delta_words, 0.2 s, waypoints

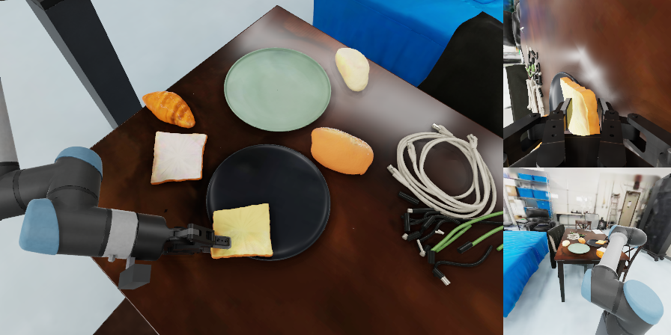R -66 614 149, 85 53 3, -53 85 -1, 31. Camera 652, 0 89 45, 100 0 0

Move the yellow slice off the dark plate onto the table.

R right 4 up 6 tipaway 0 close 9
